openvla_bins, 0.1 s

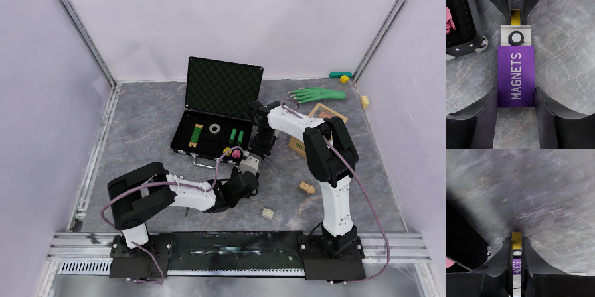R 130 46 938, 1 52 85, 87 41 -27, 10. L 84 118 897, 41 -33 85, 87 42 -25, 38. Camera 859, -3 -49 -87

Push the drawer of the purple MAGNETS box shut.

127 130 127 128 128 128 0 128 128 128 128 128 128 0
